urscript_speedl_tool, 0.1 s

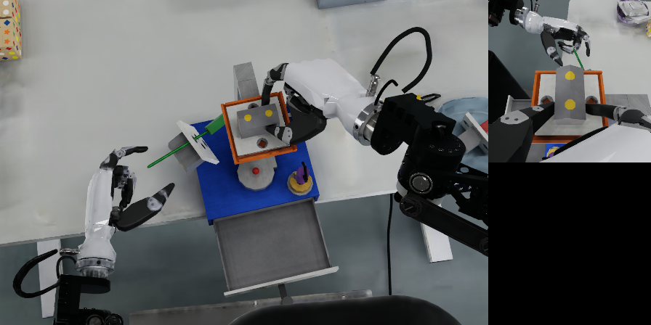R 31 875 324, -73 66 -17, -23 0 97, 27, tips -15 121 192, -16 175 201, -26 128 150, -48 134 144, -69 139 137. L -135 1032 300, 81 -10 58, -58 0 81, 65, tips 57 113 194, 59 198 201, 60 135 146, 80 139 136, 101 145 128. Camera 1181, 0 96 29, 100 0 0

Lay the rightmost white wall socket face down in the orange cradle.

speedl(in_tool([-0.026, -0.008, 0.013, 0.02, -0.02, 0.03]), a=5) # right
rq_move(134) # right
set_thumb([0.000, -0.048, 0.007]) # right
set_index([0.005, 0.046, 0.003]) # right
set_middle([0.000, 0.000, 0.000]) # right
set_ring([0.000, 0.000, 0.000]) # right
set_little([0.000, 0.000, 0.000]) # right
speedl(in_tool([0.000, 0.000, 0.000, 0.00, 0.00, 0.00]), a=5) # left
rq_move(73) # left
set_thumb([0.000, 0.000, 0.000]) # left
set_index([0.000, 0.000, 0.000]) # left
set_middle([0.000, 0.000, 0.000]) # left
set_ring([0.000, 0.000, 0.000]) # left
set_little([0.000, 0.000, 0.000]) # left
